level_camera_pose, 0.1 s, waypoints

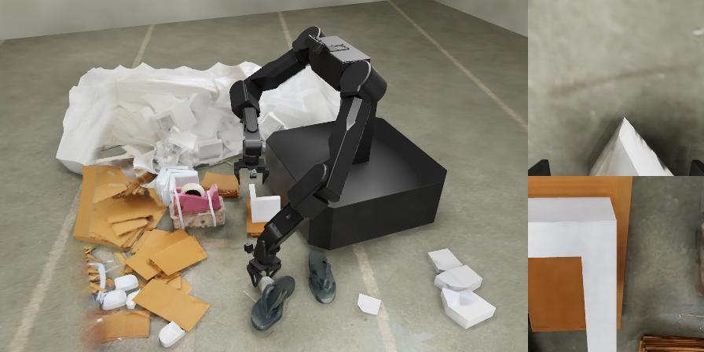R -52 1107 1576, -5 100 -3, -100 -5 -8, 93. L -8 1283 1204, -14 98 -12, 73 18 66, 66. Camera 1309, 0 56 83, 100 0 0
R487777644495600497400495492093 L498821551486598488573518566066

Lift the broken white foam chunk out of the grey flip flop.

R487777644495600496400495493094 L498822552487598488574518565066
